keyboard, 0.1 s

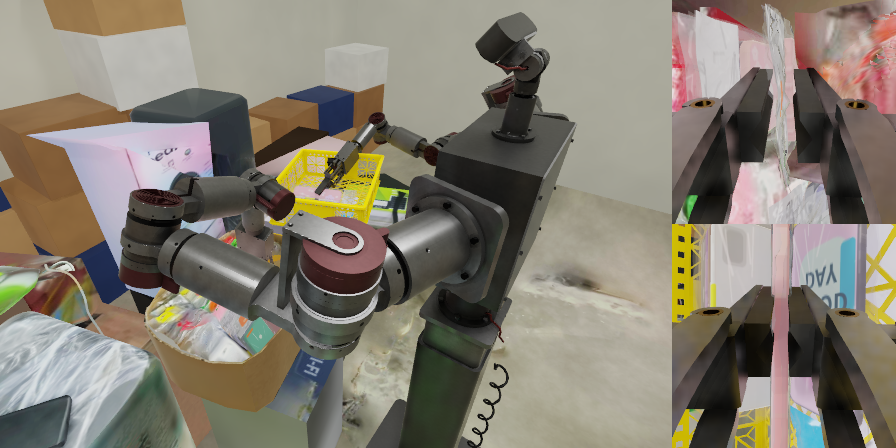R -54 642 1128, -58 48 -66, 13 85 51, 6. L -215 714 796, -11 96 27, 91 20 -36, 12. Camera 704, 0 56 83, 100 0 0

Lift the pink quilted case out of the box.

R> f2 x6 L> f2 w1 k1 l4 x1
